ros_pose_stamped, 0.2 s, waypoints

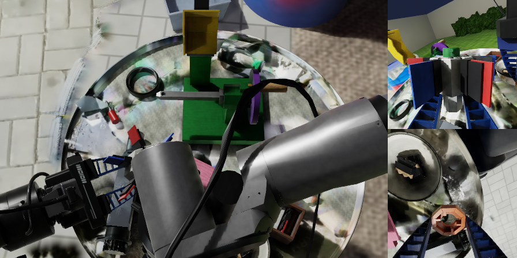R 228 65 83, -1 1 -100, -86 51 2, 56. L 348 133 115, 44 -90 -9, -88 -40 -26, 30. Camera 126 34 797, 41 1 -91, 3 -100 0
right_pose: {position: {x: 0.2280, y: 0.0645, z: 0.0830}, orientation: {x: 0.495, y: -0.869, z: -0.007, w: 0.004}}
right_gripper: {position: 0.0557}
left_pose: {position: {x: 0.3481, y: 0.1330, z: 0.1154}, orientation: {x: 0.568, y: -0.471, z: 0.615, w: 0.279}}
left_gripper: {position: 0.0299}

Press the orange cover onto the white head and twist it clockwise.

right_pose: {position: {x: 0.2602, y: 0.0701, z: 0.1780}, orientation: {x: 0.424, y: -0.903, z: -0.058, w: -0.026}}
right_gripper: {position: 0.0150}
left_pose: {position: {x: 0.3481, y: 0.1331, z: 0.1151}, orientation: {x: 0.566, y: -0.468, z: 0.617, w: 0.281}}
left_gripper: {position: 0.0000}
